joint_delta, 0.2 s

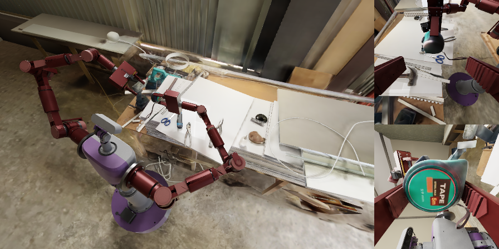R joints 15 56 10 -91 165 47 19, 436 9 439, -19 98 -7, 5 -6 -100, 63. L joints 118 -50 -156 -96 -153 52 35, 405 115 497, 19 -76 -62, -97 -22 -2, 92. Camera -90 -563 1241, 47 31 -82, 55 -84 0

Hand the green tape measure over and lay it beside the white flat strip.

R425511554456486429500459 L557454484521490473528500
